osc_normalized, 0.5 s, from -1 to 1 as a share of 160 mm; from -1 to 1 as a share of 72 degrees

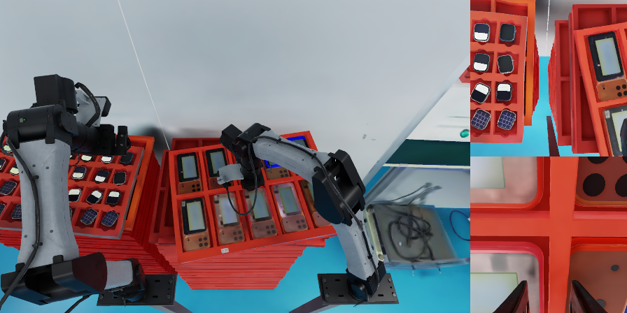R 302 -13 62, -1 -2 -100, 98 19 -2, 29. L 285 350 314, 49 -2 -87, -2 -100 2, 98. Camera -120 39 873, 55 -1 -84, -1 -100 0

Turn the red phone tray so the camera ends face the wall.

[-0.014, 0.020, 0.003, 0.002, -0.001, 0.011, 0.44, 0.000, 0.000, 0.000, 0.000, 0.000, 0.000, -1.00]
